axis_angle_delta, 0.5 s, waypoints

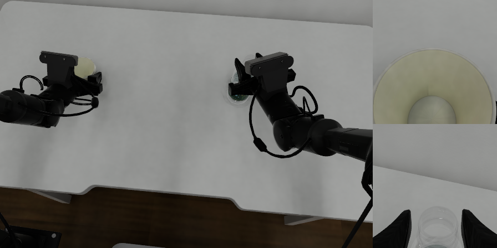R 440 -140 154, 89 33 -30, 35 -94 0, 44. L 439 275 52, 82 -6 -57, -7 -100 0, 68. Camera 36 -35 694, 40 4 -92, 9 -100 0

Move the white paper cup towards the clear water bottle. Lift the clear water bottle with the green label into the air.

right position: 0.0 0.0 0.0; rotation: -0.06 1.00 -0.04 0.5; gripper: 2.5
left rotation: -0.20 0.98 0.06 0.3; gripper: 6.1
